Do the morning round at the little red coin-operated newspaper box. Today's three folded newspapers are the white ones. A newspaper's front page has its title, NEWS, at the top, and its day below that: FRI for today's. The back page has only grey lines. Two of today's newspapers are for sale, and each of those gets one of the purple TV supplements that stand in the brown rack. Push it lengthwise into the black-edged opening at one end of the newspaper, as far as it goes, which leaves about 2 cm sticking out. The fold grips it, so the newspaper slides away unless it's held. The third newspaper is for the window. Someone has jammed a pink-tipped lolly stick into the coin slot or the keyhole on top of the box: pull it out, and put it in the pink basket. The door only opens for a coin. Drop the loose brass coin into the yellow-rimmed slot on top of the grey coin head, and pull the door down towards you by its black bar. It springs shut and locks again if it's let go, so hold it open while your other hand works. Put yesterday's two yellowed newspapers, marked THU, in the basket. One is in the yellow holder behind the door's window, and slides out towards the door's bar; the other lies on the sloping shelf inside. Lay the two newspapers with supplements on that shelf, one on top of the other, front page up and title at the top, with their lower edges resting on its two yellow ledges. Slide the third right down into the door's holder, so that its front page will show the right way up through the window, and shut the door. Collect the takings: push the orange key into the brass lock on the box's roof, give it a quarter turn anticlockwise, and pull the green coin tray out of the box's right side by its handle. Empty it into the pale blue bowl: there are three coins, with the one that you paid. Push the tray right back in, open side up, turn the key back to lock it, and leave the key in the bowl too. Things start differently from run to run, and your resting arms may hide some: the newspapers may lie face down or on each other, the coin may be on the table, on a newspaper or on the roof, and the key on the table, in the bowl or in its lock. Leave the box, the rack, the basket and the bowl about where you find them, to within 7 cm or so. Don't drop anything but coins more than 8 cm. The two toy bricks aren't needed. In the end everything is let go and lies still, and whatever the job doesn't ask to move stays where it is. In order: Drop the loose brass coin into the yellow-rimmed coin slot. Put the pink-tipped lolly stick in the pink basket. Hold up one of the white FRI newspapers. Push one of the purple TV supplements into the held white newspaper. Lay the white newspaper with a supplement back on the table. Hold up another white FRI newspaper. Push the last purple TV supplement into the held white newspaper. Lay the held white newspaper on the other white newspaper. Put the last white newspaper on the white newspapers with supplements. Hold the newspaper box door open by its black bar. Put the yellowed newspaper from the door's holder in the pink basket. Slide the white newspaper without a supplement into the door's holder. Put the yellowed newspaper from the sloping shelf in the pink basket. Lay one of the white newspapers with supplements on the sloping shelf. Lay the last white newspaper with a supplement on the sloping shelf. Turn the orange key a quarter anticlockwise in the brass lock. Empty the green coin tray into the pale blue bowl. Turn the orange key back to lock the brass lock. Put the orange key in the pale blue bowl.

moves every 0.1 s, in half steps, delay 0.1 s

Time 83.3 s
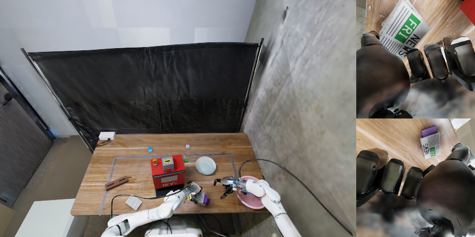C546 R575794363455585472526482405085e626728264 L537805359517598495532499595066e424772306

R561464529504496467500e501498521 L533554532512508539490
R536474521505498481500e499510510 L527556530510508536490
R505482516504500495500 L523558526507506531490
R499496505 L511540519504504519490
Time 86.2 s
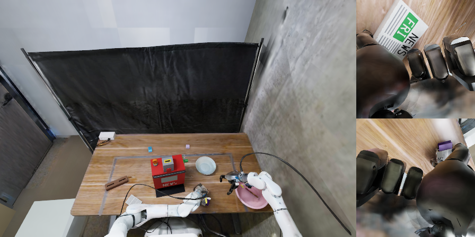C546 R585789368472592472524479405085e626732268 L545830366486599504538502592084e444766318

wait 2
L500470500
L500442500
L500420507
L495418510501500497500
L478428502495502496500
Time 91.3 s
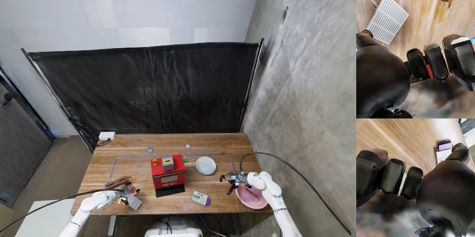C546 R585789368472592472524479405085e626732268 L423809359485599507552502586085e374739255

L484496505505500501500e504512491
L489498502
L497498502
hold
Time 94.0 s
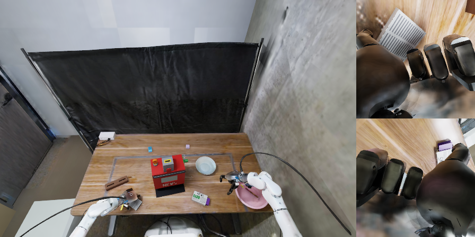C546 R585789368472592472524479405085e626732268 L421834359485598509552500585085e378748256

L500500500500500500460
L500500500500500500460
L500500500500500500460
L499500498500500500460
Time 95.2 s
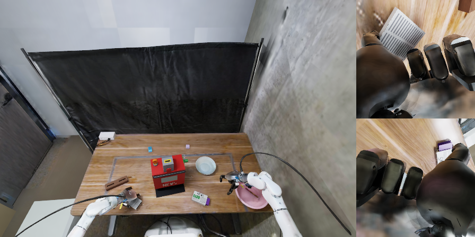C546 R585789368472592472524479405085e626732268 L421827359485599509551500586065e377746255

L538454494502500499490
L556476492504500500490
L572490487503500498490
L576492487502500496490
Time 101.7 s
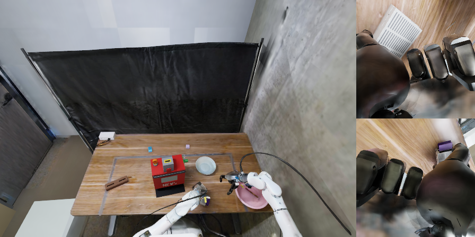C546 R585789368472592472524479405085e626732268 L542821366483598505540502592085e454782288

L461446500501496490500
L439466495500496488500
L424482490498494489500
L427482488499494487500
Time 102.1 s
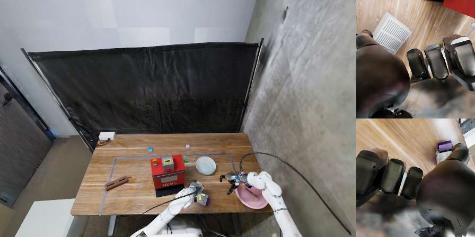C546 R585789368472592472524479405085e626732268 L534811365490599505538499592085e448783287

L427482488499494487500
L427484488499494487500
L427484488499492487500
L425484487498492489500
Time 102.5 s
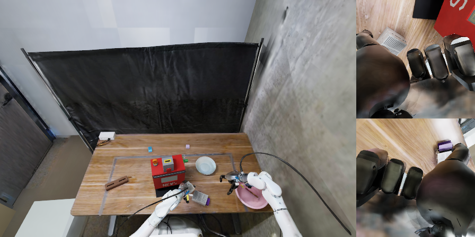C546 R585789368472592472524479405085e626732268 L520808362499600504535497594085e436785279

L426484486497494488500
L425482487499494487500
L421484489500492488500
L422486486500492488500
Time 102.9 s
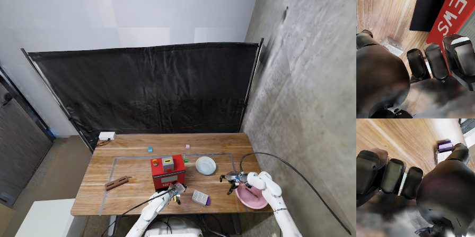C546 R585789368472592472524479405085e626732268 L506804359509600502531495595085e425785270

L424486485499492487500e426476451
L424486485497490488500e425470449
L420484487498490489500
L422482486499492487500
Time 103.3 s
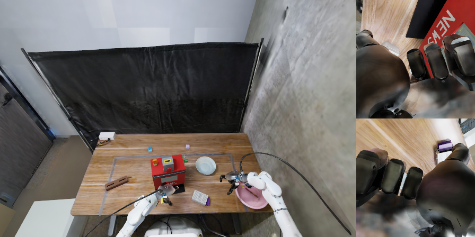C546 R585789368472592472524479405085e626732268 L493801356519598502526493596085e412780260

L420484487499490487500
L418486488498490489500
L422482486497490488500
L420480487499490487500
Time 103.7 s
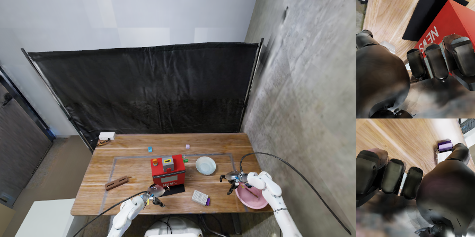C546 R585789368472592472524479405085e626732268 L479797353530595501521492598085e404774248

L421476489498488485500
L420478492496488486500
L424472497497486483500
L427466499497486483500
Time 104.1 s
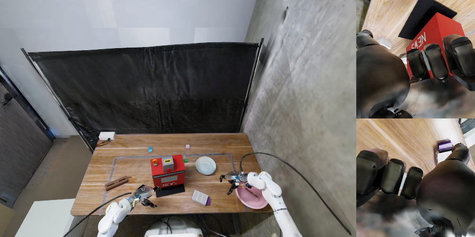C546 R585789368472592472524479405085e626732268 L466791350541591502513492599085e401770237

L436458506496486481500
L442452512498486480500
L454446521498486480500
L464442526496486481500e489498513
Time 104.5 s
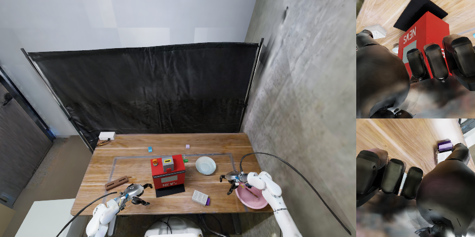C546 R585789368472592472524479405085e626732268 L455782351554584504504493600085e402768234

L479436536497488483500e486502527
L490436538499490487500
L505434539499492487500
L511434542499492487500
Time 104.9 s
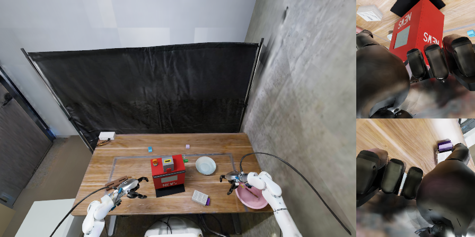C546 R585789368472592472524479405085e626732268 L452770357564577506494496600085e400769239

L520436544500494488500
L526438543501496490500
L527440542499496491500
L530440543499496491500
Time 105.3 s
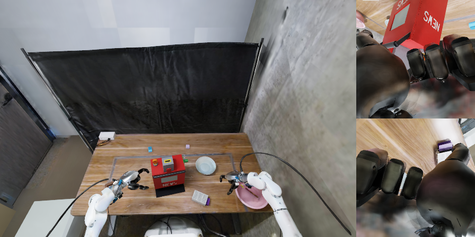C546 R585789368472592472524479405085e626732268 L454759366570571509489499599085e398771249

L531466528
L527490514
L522504506
L517504506499500498500
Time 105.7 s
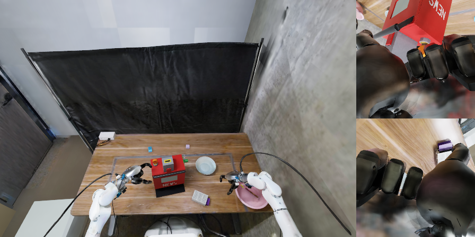C546 R585789368472592472524479405085e626732268 L459754371572569510487499599085e397771257

L516504504
L516504504
L516502504
L512502504
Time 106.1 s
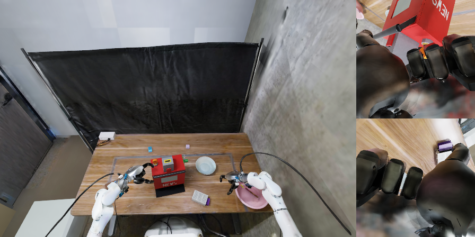C546 R585789368472592472524479405085e626732268 L462755372572568510487500599085e397771258

L508500502
hold
hold
hold
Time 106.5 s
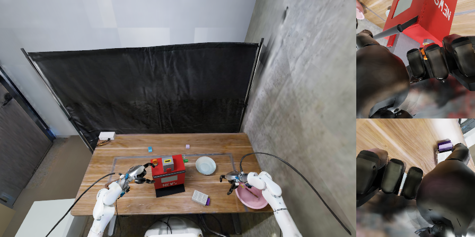C546 R585789368472592472524479405085e626732268 L463755372572568510487500599085e397772259

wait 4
L514512503500498500460
L526522505500498500460
L532528499499502498484
L524522497
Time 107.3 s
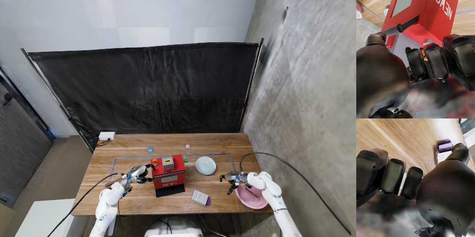C546 R585789368472592472524479405085e626732268 L466757374572568511486498599044e398772259

L518520499
L514518501
L513518499
L513516499
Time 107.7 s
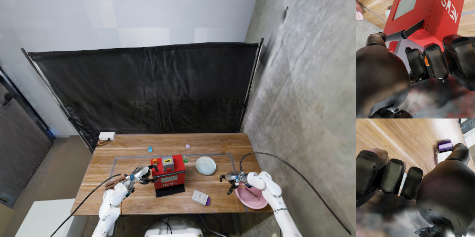C546 R585789368472592472524479405085e626732268 L469760374572568511486499599044e398773258

L513514499
L512514500
L510514501
L506510499
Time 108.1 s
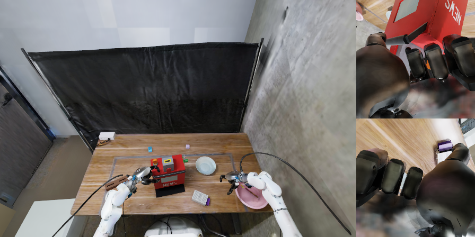C546 R585789368472592472524479405085e626732268 L472762374572568511487499599044e399773258

L502506499
L500504500
hold
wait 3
L500502500500500500460
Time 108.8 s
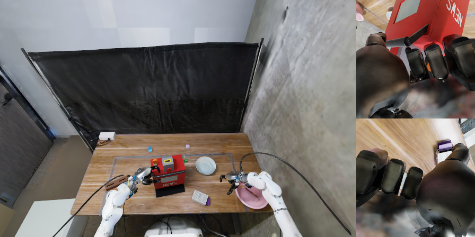C546 R585789368472592472524479405085e626732268 L472763374572568510487499599044e399773258

L500502500500500500460
L500502500500500500490
L498502501500500500490
L498502501500500500490
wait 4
L501504490503498501490
L502504480
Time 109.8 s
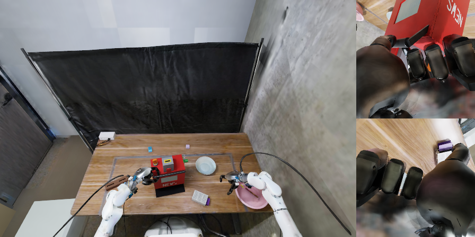C546 R585789368472592472524479405085e626732268 L472763374572568511487498599013e399773257

L505506474503500501490
L504504484
L503504486503502501490
L502506485
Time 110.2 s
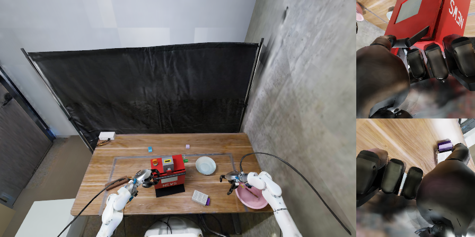C546 R585789368472592472524479405085e626732268 L473763371572568513486496599013e400773253

L503506482503502501490
L503506482504500502490
L503506482
L502506487
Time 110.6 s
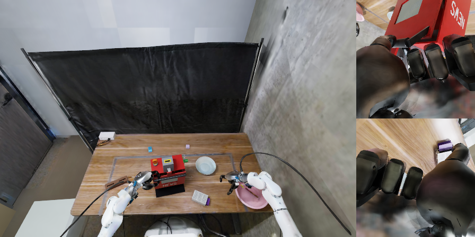C546 R585789368472592472524479405085e626732268 L473764368572568515486493599013e401773249

L501504495
hold
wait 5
R491498496513498499500 L506510471508500502490
R481496495525496499500 L512518446514500503490
